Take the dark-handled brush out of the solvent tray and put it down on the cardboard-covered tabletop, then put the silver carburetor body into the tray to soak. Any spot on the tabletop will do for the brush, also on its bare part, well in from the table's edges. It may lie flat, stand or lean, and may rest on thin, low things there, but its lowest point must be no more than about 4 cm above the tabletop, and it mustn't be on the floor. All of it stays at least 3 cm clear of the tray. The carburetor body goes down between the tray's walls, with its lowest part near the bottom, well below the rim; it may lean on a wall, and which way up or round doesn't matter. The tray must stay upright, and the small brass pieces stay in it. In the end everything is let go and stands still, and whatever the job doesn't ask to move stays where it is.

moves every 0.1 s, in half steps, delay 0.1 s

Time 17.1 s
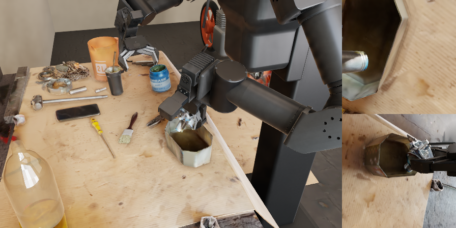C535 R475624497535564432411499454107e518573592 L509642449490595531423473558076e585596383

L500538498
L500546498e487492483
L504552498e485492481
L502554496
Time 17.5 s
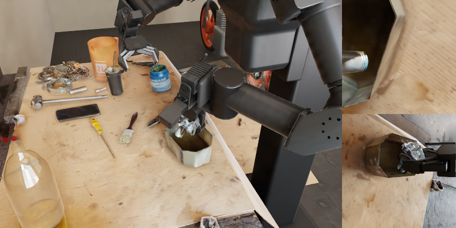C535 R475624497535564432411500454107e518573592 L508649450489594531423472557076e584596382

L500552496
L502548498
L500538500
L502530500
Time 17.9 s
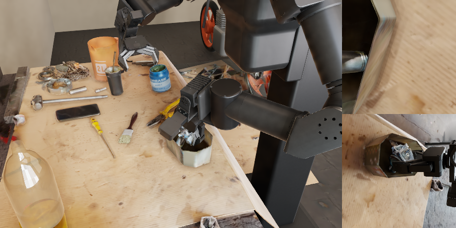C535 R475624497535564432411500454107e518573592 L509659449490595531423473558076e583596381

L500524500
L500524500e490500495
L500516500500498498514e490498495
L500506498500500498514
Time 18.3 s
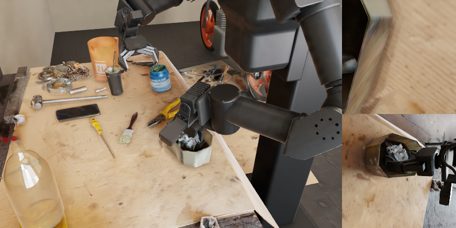C535 R475624497535564432411500454107e518573592 L509663450490595531423473557076e582596381

L500502498500500500513
L502504498498500500505
L502504498
L504504498
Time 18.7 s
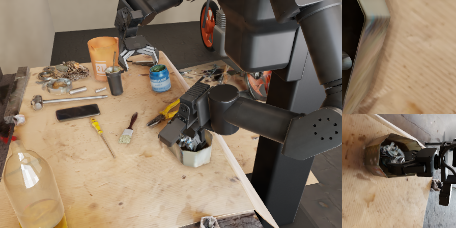C535 R475624497535564432411500454107e518573592 L508663449490595531423473557089e581596381

hold
L503474490
L507446481
L504428476
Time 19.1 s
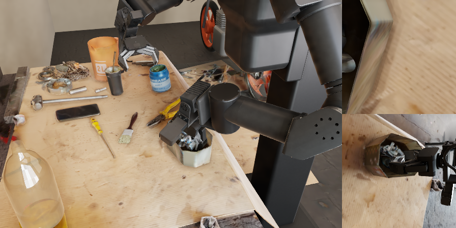C535 R475624497535564432411500454107e518573592 L509660448490595531423474557089e582595379

L506424475
L504412476
L504402478
L503402480500500502507e485464457
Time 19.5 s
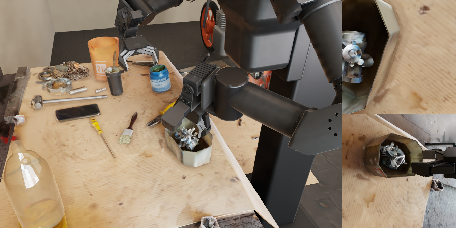C535 R475624497535564432411500454107e518573592 L511644444491595531422474557089e583590373

L503404482500500502507e477462454
L497442486498502502506
L494480494
L498500496
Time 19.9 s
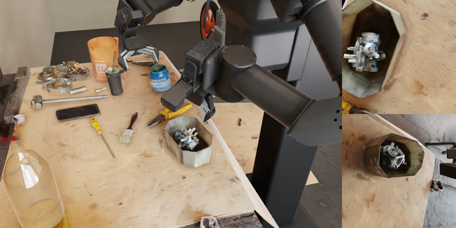C535 R475624497535564432411500454107e518573592 L511630441490595531423473557096e581585367

hold
hold
hold
hold
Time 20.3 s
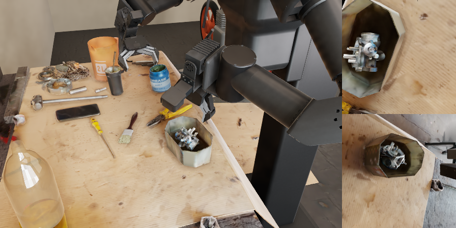C535 R475624497535564432411500454107e518573592 L511630441491595531423473558096e580585367

hold
hold
hold
hold
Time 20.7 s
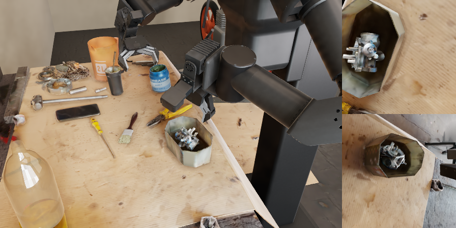C535 R475624497535564432411500454107e518573592 L511630441490595531423473558096e580585367

hold
hold
hold
hold
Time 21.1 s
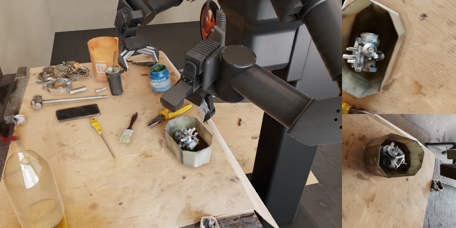C535 R475624497535564432411500454107e518573592 L511630441490595531423473558096e580585367

hold
hold
hold
hold
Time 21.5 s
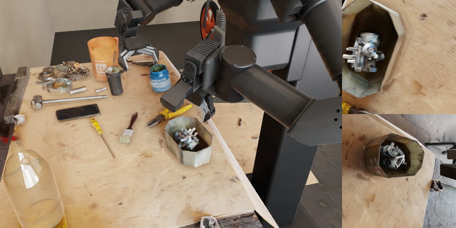C535 R475624497535564432411500454107e518573592 L511630441490595531423473558096e580585367

done
